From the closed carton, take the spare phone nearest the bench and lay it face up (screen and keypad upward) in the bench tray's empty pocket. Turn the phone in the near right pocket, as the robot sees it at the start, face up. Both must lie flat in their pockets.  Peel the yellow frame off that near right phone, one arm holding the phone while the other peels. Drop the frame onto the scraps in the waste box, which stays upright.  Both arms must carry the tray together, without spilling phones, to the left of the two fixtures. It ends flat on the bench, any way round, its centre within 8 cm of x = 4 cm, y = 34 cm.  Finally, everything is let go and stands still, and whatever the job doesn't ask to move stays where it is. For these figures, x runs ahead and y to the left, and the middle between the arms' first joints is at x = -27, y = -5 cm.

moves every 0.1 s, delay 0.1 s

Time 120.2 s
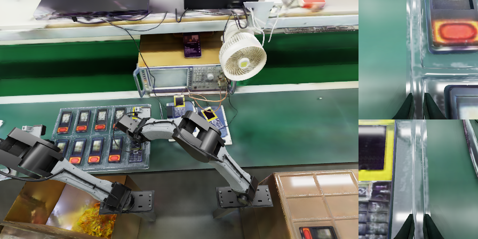C559 R461708370499576565600497505010 L351707349500577564600496505011

R499497501 L494500507503500504490
R498497500 L494500507503500504490
R499497501 L493500507503500504490
R499497501 L493500506503500504490
R499497501 L493500506503500504490
R499497500 L493500506503500504490
R499495500500500501514 L494498507503500504515
R499493501500500501514 L494496507503500504515
R499490501500500500512 L494493506502500503513
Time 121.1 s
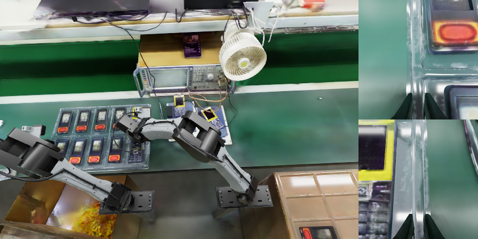C559 R460708370498576565600498506017 L350707349499576565600497505018

R501488501 L500491502
R502483501 L500485502
R504480500 L500479502
R505474499 L500472501
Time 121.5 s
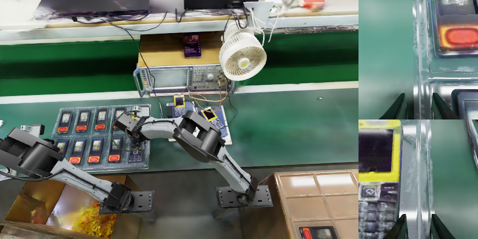C559 R459706370497577564600499506023 L348706350498575566600498504025

R506470499 L500467500
R509464496 L498457497
R512460493 L495449493
R514460491 L497445489
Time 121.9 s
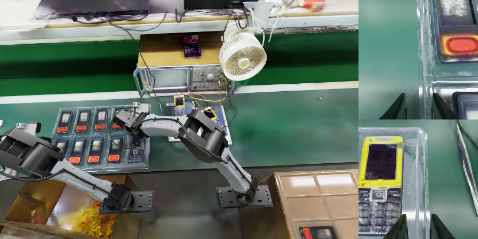C559 R460697370497576564600499506023 L346701351498575566600499504025

R514462491 L502448486
R511472492 L510460488499500496500
R510482493 L514470491499501495500
R507491494 L517480493498501495500
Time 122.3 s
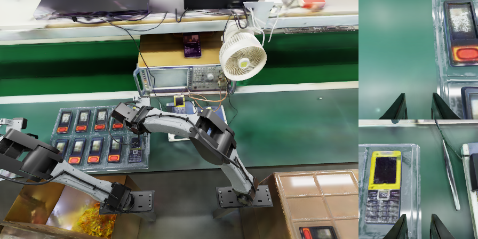C559 R462686368496576565600500506023 L341690348494574567600503505025

R506496496 L516483494499500496500
R504496497 L514484495499500496500
R503495498 L513484495499500497500
R502495499 L513484495
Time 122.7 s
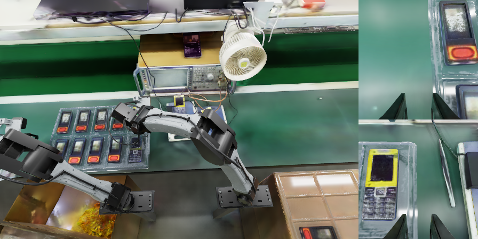C559 R463686367497577564600498506023 L342689348496575566600501504025

R502495499 L512484496
R502495499 L510485497
R502495500 L507490497
R502496501 L505498498
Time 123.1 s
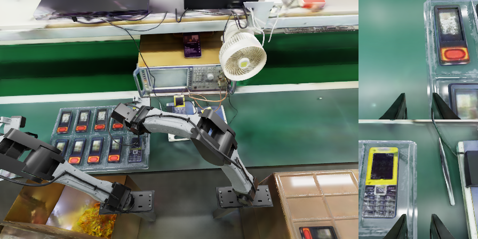C559 R463685367498577564600498506023 L344685347497575566600501504025

R502498502 L503504499
R502500501 L501504500
L500504500
L500504500
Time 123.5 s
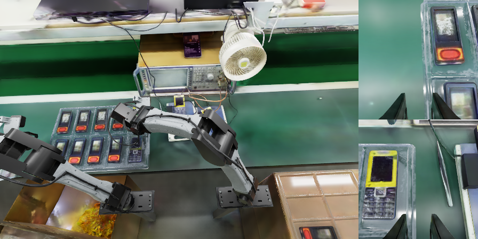C559 R464684367498576565600498505023 L345684347498575566600500504025

L500504500
L500504500
L500504500
L500503500
L500503500
L500503500
L500503500
L500503500
L499502500
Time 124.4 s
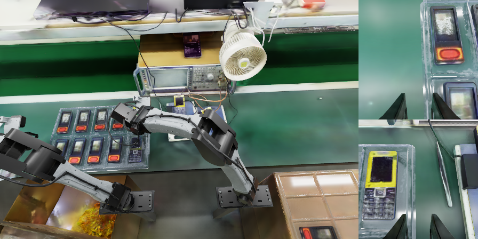C559 R464684367498576565600498505023 L345684347498575566600499504025

L499502500
hold
hold
hold
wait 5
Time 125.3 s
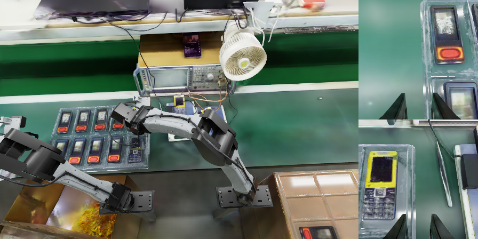C559 R464684367498576565600498505023 L345685347498575566600499504025

hold
hold
hold
hold
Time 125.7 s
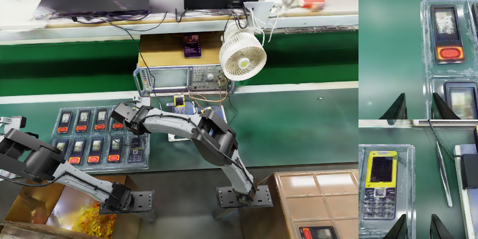C559 R464684367498576565600498505023 L345685347498575566600499504025

hold
hold
hold
hold
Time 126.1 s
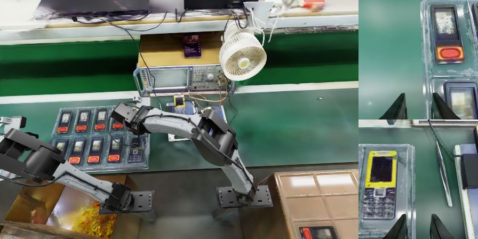C559 R464684367498576565600498505023 L345685347498575566600499504025

hold
hold
hold
hold
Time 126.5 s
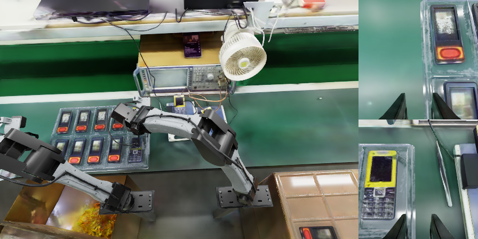C559 R464684367499576565600497505023 L345685347498575566600499504025

done
